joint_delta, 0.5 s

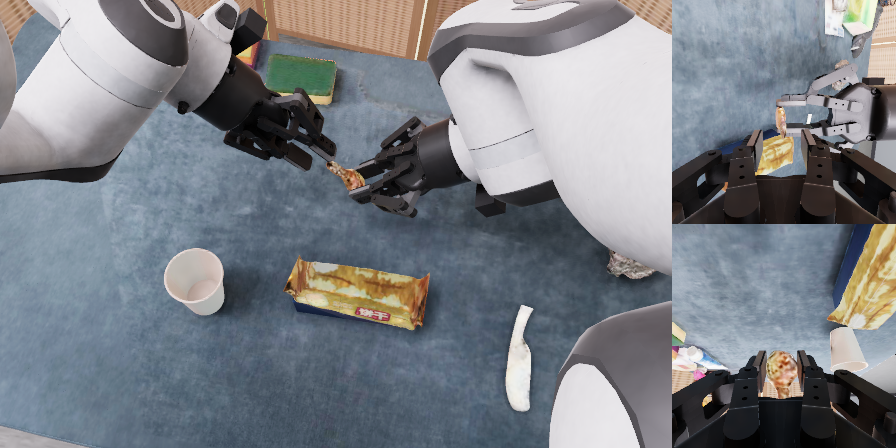R joints 13 14 0 -130 67 130 6, 504 -7 149, -1 72 -70, -100 0 1, 27. L joints -15 5 10 -132 -59 124 -10, 499 62 203, 0 -70 -71, 0 -71 70, 36. Camera 99 -42 823, 45 8 -89, 18 -98 0

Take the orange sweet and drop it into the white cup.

R506486501485500518500473
